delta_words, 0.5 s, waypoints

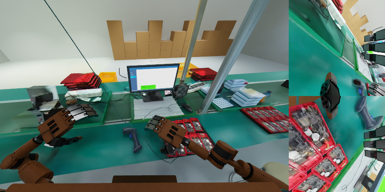R 106 632 309, 5 100 3, 2 3 -100, 114, tips -132 -30 147, -226 -162 111, -203 -194 107, -176 -221 94. L -427 556 355, 1 94 33, -1 -33 94, 121, tips -132 38 143, -217 178 106, -191 208 105, -162 233 93. Base. Camera 672, 0 61 79, 100 0 0

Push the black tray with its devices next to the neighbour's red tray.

R right 35 away 7 tipaway 0t497500500i501500500m501500500r501500501 L right 0i500500500m500500500r500500500 B500500500
